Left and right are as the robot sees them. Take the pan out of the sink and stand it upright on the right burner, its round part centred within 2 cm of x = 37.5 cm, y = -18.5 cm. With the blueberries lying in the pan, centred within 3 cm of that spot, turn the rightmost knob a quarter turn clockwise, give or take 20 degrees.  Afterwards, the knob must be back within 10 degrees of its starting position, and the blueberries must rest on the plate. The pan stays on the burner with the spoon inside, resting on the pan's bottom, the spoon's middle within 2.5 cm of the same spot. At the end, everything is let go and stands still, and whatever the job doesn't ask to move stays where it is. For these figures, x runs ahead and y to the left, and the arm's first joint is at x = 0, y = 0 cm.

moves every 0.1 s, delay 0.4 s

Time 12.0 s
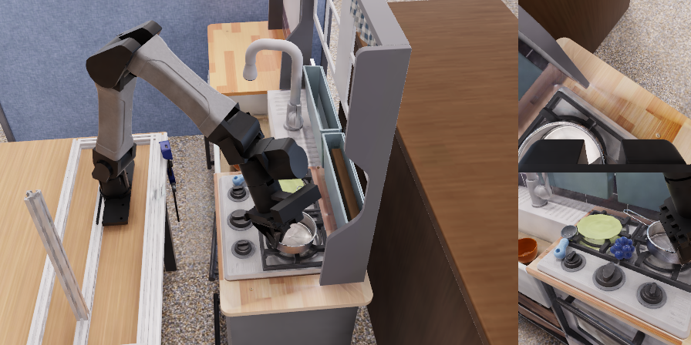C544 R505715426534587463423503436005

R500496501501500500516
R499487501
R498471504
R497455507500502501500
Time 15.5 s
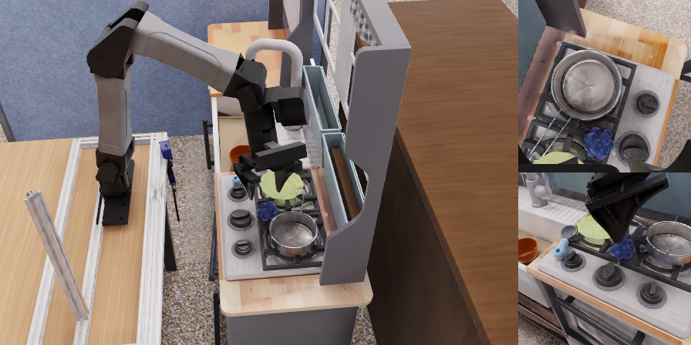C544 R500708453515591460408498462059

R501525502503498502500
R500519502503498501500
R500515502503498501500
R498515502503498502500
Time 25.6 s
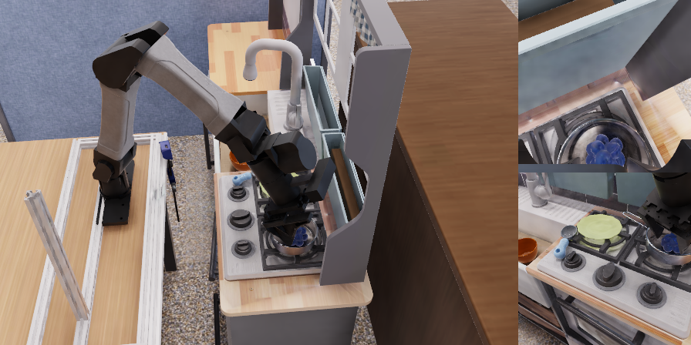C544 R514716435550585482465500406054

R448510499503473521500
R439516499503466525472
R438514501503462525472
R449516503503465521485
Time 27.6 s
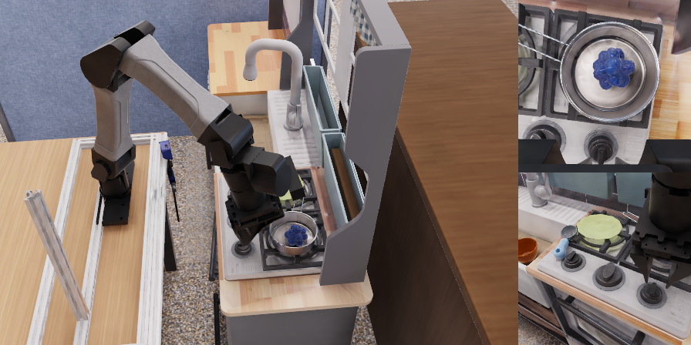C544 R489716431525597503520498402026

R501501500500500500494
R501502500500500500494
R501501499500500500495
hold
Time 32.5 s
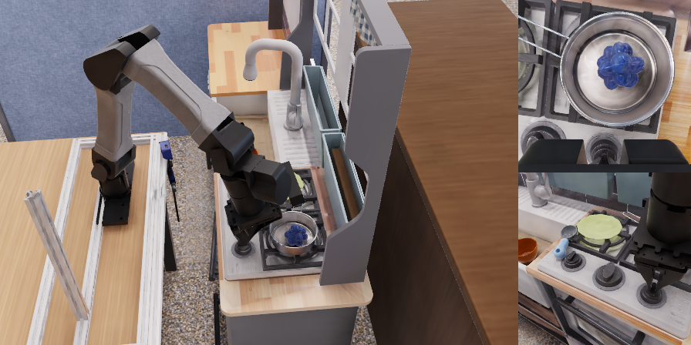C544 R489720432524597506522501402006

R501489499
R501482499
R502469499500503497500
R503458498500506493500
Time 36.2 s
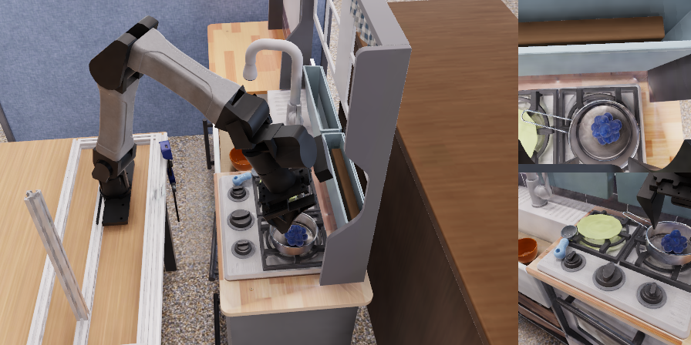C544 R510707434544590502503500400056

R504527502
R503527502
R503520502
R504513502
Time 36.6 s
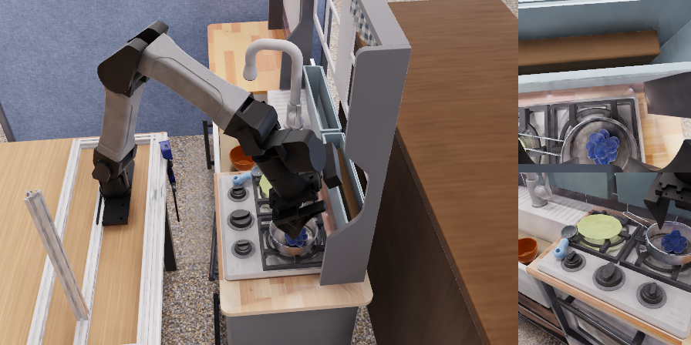C544 R514709433546589499499499400056

R503510502
R502509503
R501510503
R500510504502499502500
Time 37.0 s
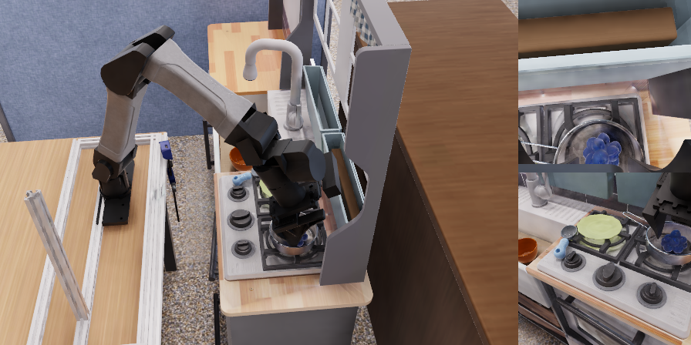C544 R514715433546589499498499400056

R500510504
R499507503
R500503502501500501460
R501500501501500500460
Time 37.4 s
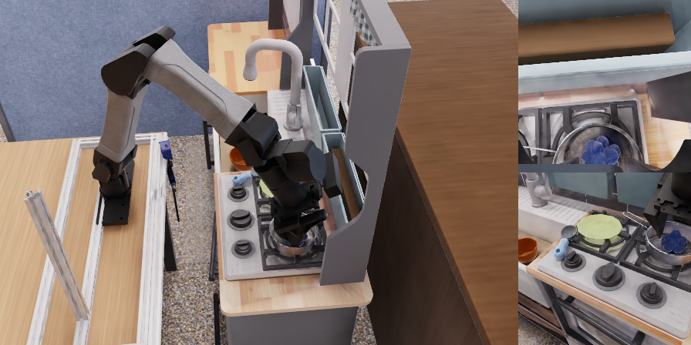C544 R515715433547588498498499400056

R501494501500500500460
R501489500500500500460
R501478500500500500460
R501466500500500500460
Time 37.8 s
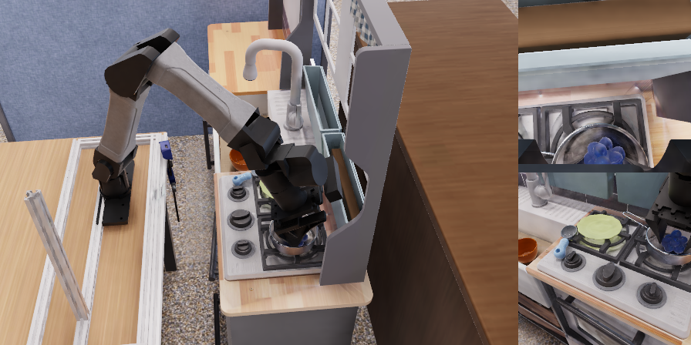C544 R515718434545589499499500400042

R502457500
R502453500
R498459501
R496465501
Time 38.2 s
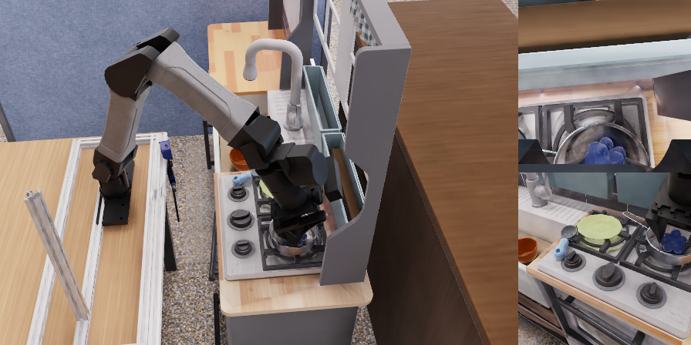C544 R515717434544590500499501400042

R495472501
R496476501
R499478500499500497490
R500478499499500496490
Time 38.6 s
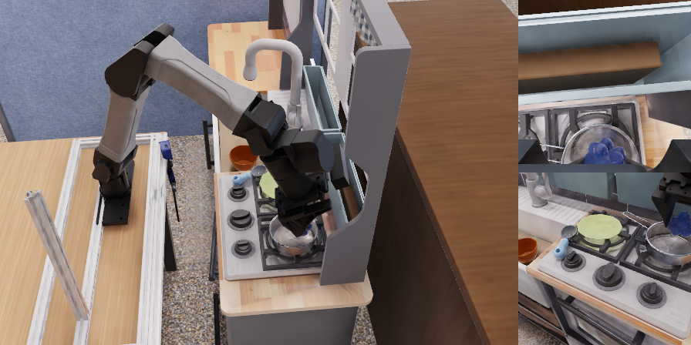C544 R516709433544590500499501400041

R502477499498500496490
R502477499498500496490
R502479498498500496490
R502485499499500496490
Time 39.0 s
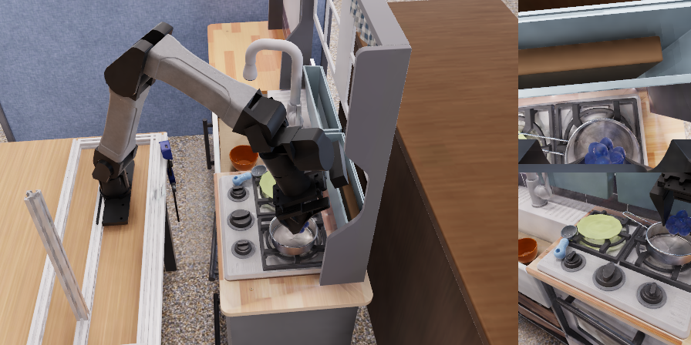C544 R515708434541591501499502400041

R500494499
R499503500
R499505500
R499505500
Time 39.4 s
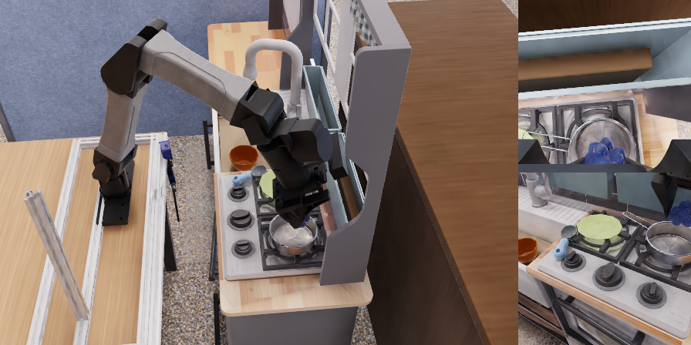C544 R515703434545589500499500400041

R499505501
R500505501
R500505501
R499505500
R499505500
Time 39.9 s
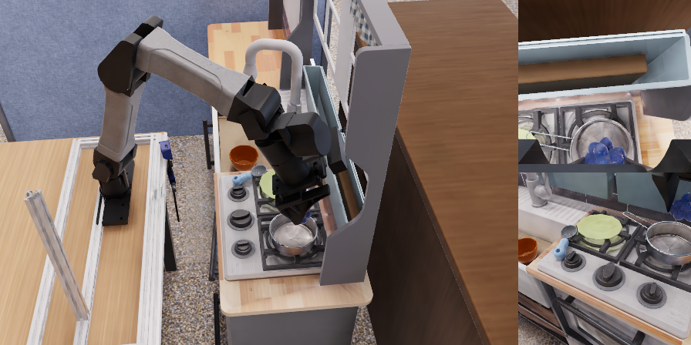C544 R516701434546589499499500400041

R499505500
R499505500
R499505500
R499505500
R500504500
R499503500
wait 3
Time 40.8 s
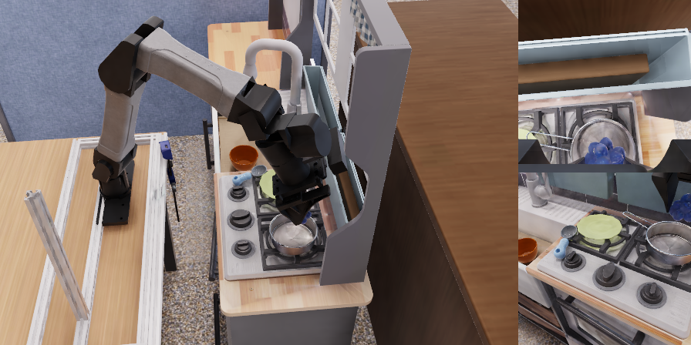C544 R516701434546589500499500400041

hold
hold
R500499507
R499499514499499499490
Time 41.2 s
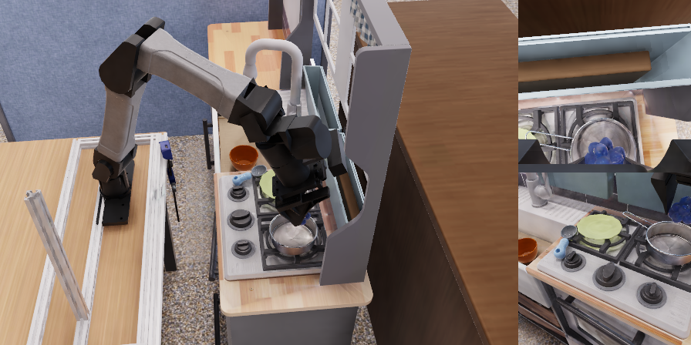C544 R515702434545589500499501400041

R496498534499498499490
R495493552499497497490
R494485568498496494490
R495479573497497491490
R498483564497499491490
R500490554497501492490
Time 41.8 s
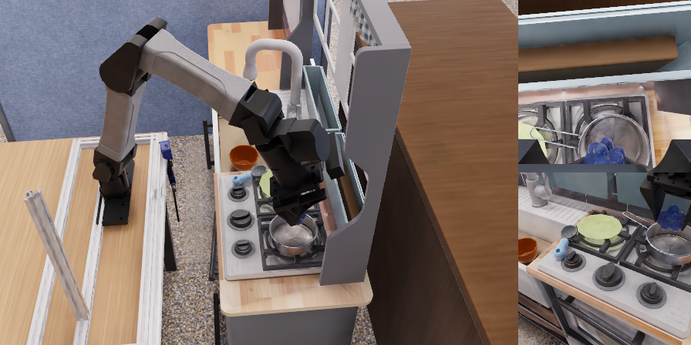C544 R513707441541591503501503400041

R503508531498503493490
R503521514498505494490
R505523499498506495490
R510517496497505494490
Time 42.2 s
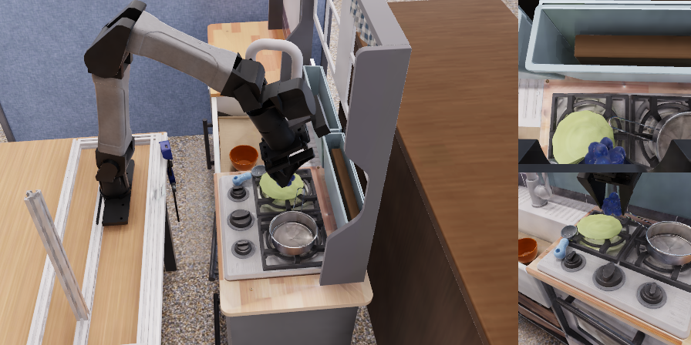C544 R510705467543590508512503401041

R514511495497503493490
R513510496498503494490
R509507497498502496490
R508502497498502496490
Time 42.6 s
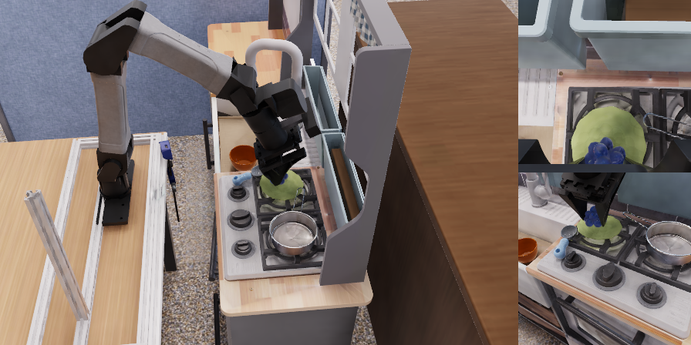C544 R507714473543590507510503401041

R507499497498502497490
R505499497498502498490
R504499497
R504499497
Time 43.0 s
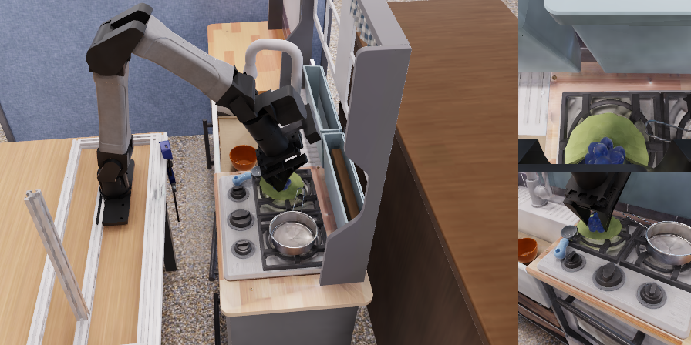C544 R509718473546589506509502400041

R503499498498501499514
R502499499499501499513
R501493500499500499513
R501486501
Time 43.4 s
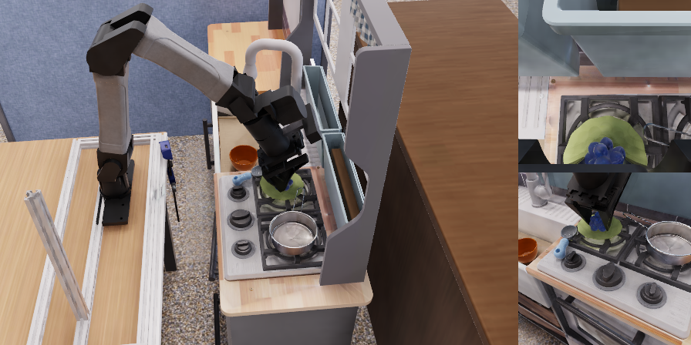C544 R510718473547588505509502400041

R498473501
R496459502
R482458505500495499500
R467462508500492498500
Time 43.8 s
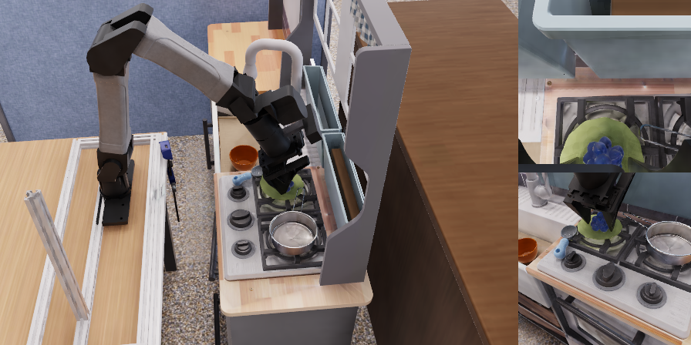C544 R510718472548588504507500400056

R446474512501488499475
R431488514500485502475
R432497515501485504487
R442498514501486504508
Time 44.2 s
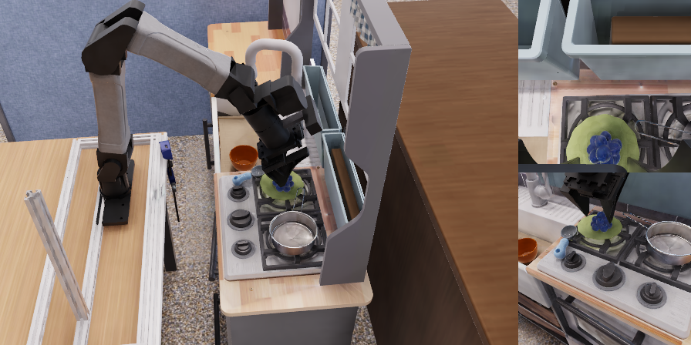C544 R509710472548588503508499400054

R460497511501488502500
R471498509501491502500
R482498507502493502500
R487499506502495502500
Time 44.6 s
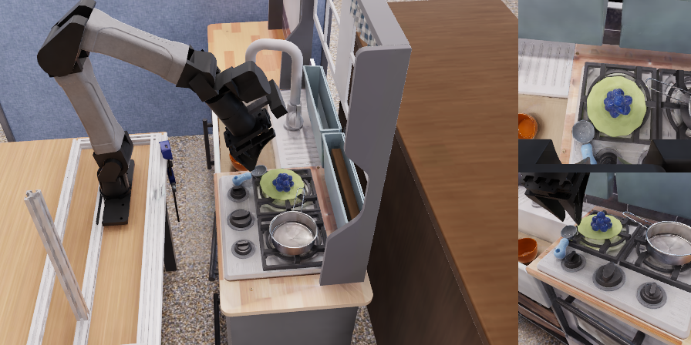C544 R491706475549587507518498402030

R491499505502496501500
R491498504501496501500
R492498504501496501500
R492497504501496501500
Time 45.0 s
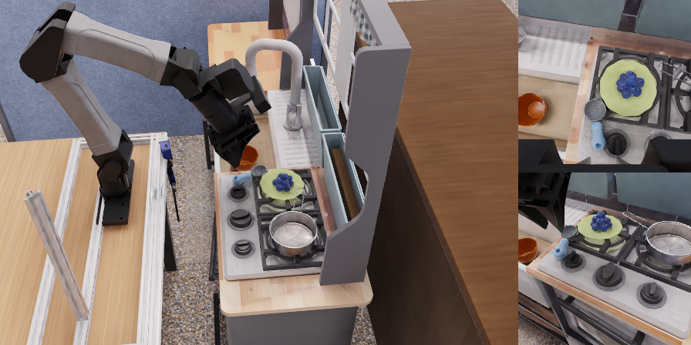C544 R484705477548587510524498403029

R494498503501497500500
R495499503
R497501501
hold
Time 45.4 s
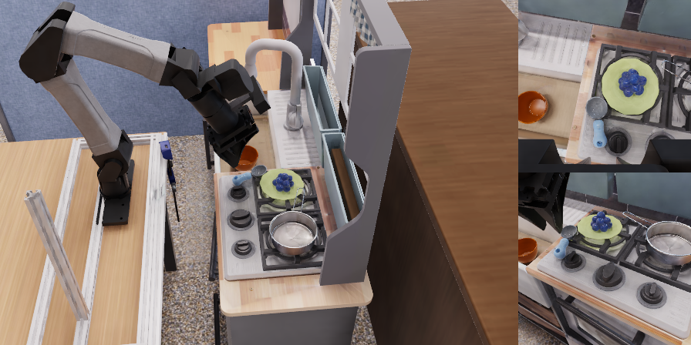C544 R483705477547588511525499403029

hold
hold
hold
R505505501501501499500
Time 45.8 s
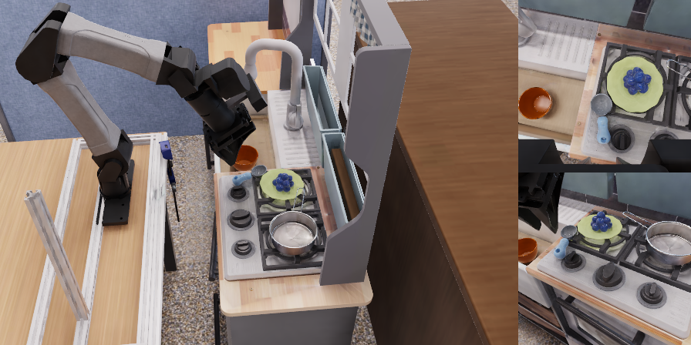C544 R482705478547588513528500404029

R509509502501502498500
R518519506502503495500
R527526508502504493500
R529527508502504492500
R528522505502504491500
R526516502501505491500
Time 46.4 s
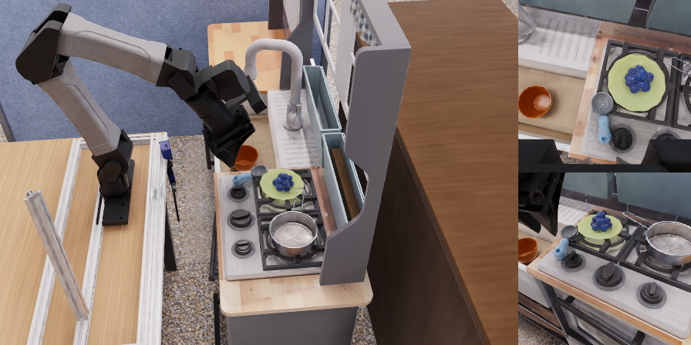C544 R482707478546588513528500404029

R523515501501504491500
R518515500500503493500
R514514499500503495500
R512508498500503496500
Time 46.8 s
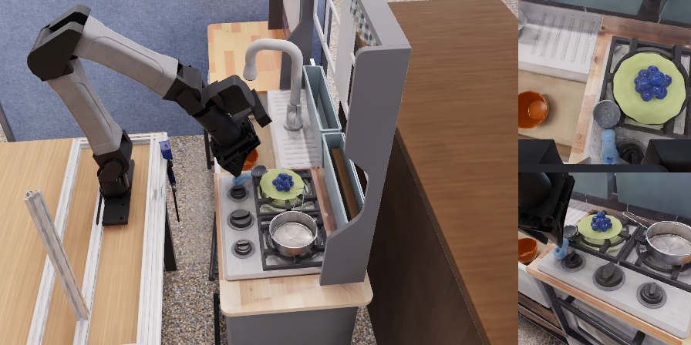C544 R485716481548586515527501404029

R512502498499503496500
R511499498499503496500
R509500498499503497500
R507501498499503498500
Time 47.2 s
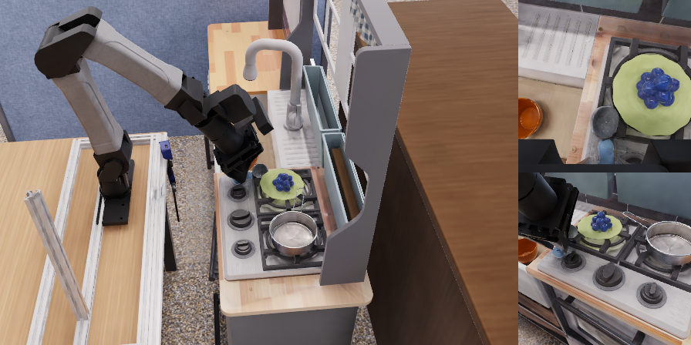C544 R487722481551585515526501404029

R506501498
R504502498
R503501499
R502500499500501500471
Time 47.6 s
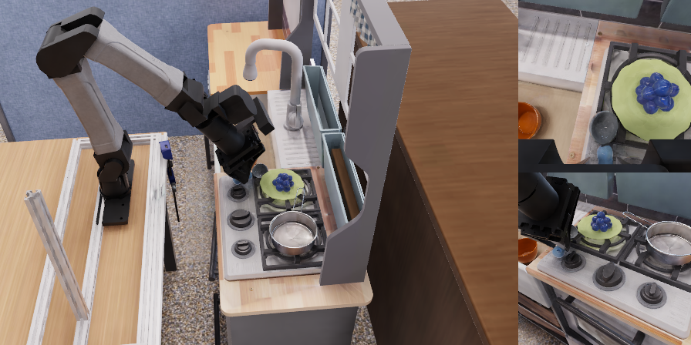C544 R489722481553583515526501403029

R501500500500500500471
R500494499500500500484
R500488498500500500485
R500475498500500500485
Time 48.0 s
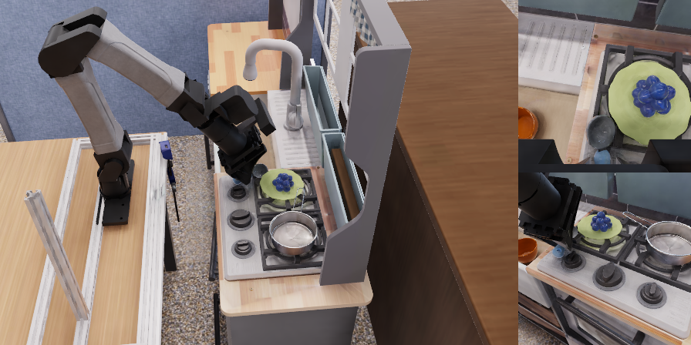C544 R490722481554583514524500403023

R500461498500500500486
R502451499
R501448499
R497461499
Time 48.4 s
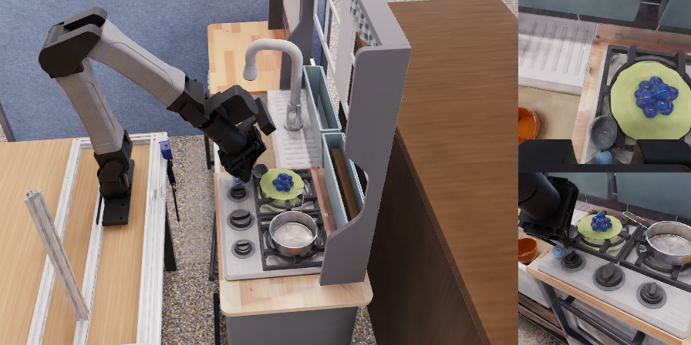C544 R490722482554583514525501403015

R492474499
R490486499500500504490
R491491499500500503490
R495490499
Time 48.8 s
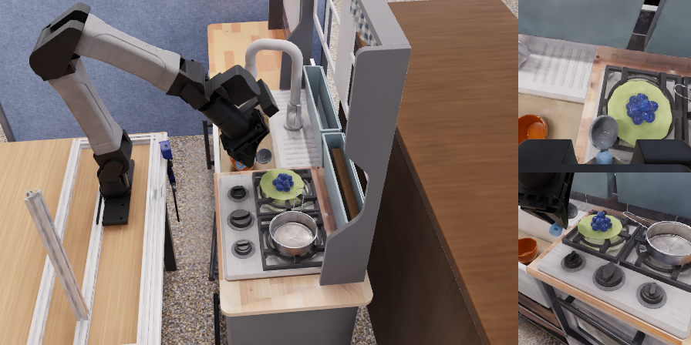C544 R493709482556581514524500403015

R498489499
R500488499
R501488499
R502489500
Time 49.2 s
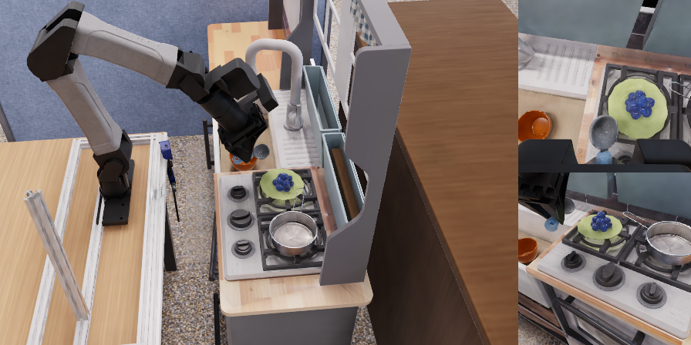C544 R491707481553584514524500403015

R502492500
R500497500
hold
hold
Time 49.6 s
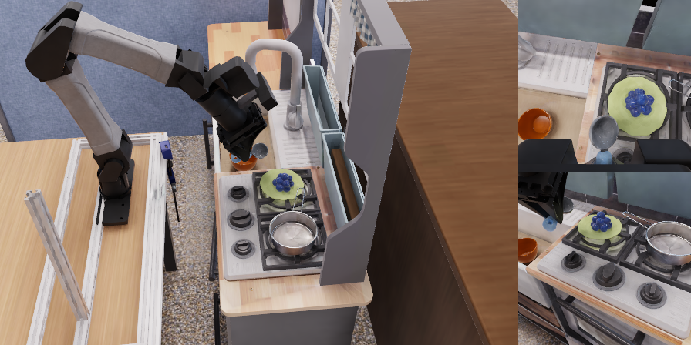C544 R490705481553584514524500403015

hold
hold
hold
R503500494500501500490
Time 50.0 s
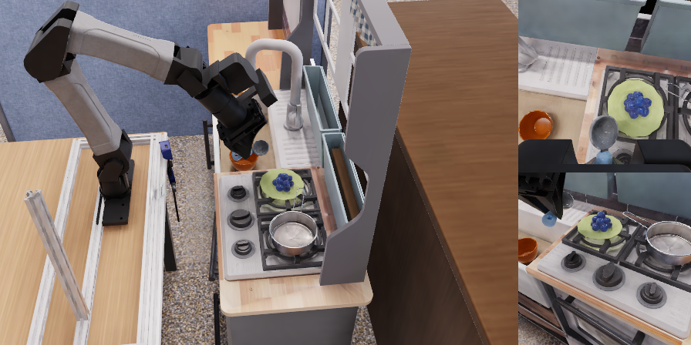C544 R490704481554583514524500403015

R506500488500502501490
R514500471500505502490
R522500460500507503490
R529503445500510505490
R532505438500510506490
R532505435500510506490
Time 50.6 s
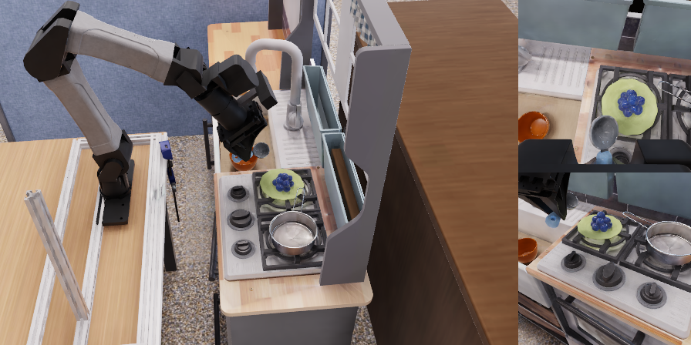C544 R491704479554583512522500402015

R532505436500510506490
R527506446501508506490
R523508454502507506490
R513519471502504506490
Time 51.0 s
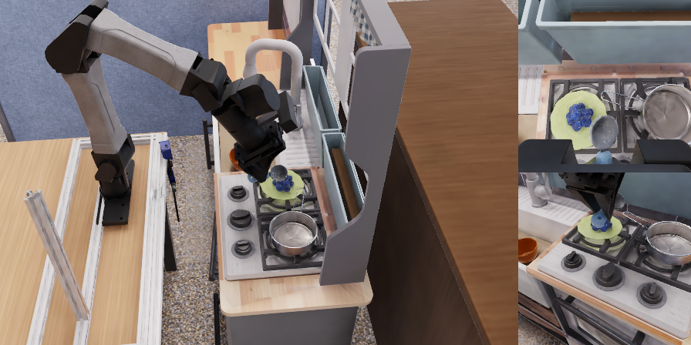C544 R501702458553585502504500400015

R507529484502502505490
R501535497502499505490
R501536501502498503490
R501536503501498502490
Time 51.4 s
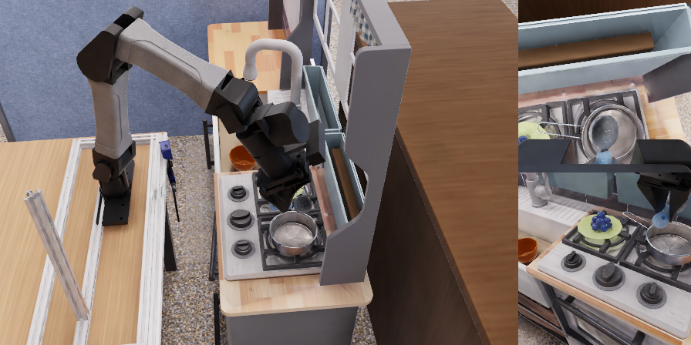C544 R510701439551586495492498400015

R501537504501498502490
R502534503
R502531502
R502524502
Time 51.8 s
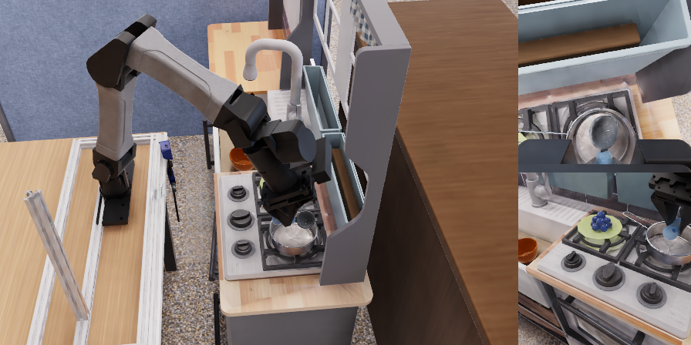C544 R511707434548588494489499401015

R502519503
R501516503
R500516504
R499516504501498502490
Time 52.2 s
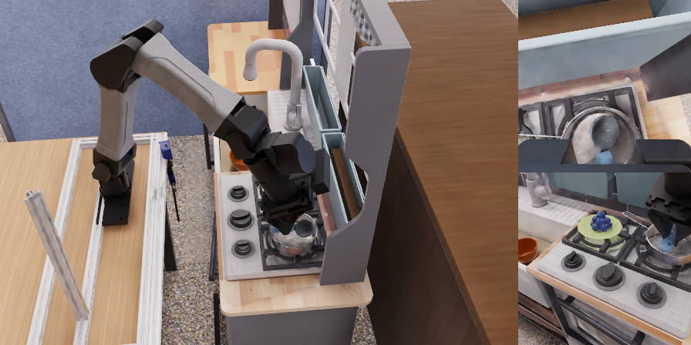C544 R511713434547588494489499401015

R498515504502498502490
R498510503
R500503502
hold
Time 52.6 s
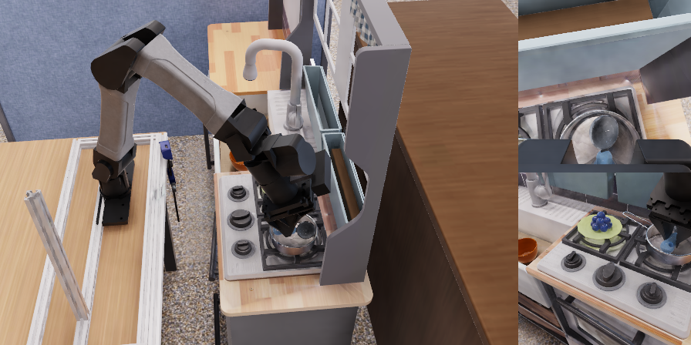C544 R512714434548588494489499401015

hold
hold
hold
hold
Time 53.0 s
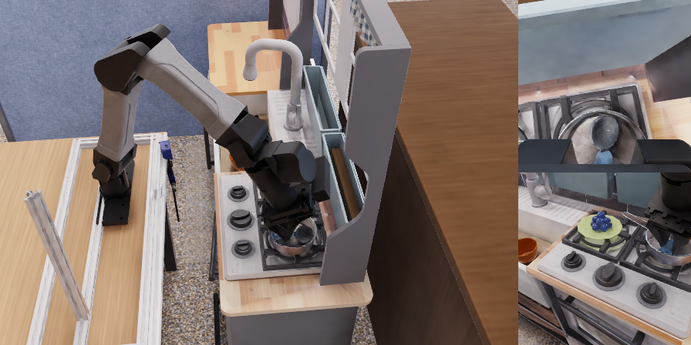C544 R511718434547588495490500400015

hold
R500500500500500501516
R500499500500500501516
R500494500500501500515
R500488499
R499473500
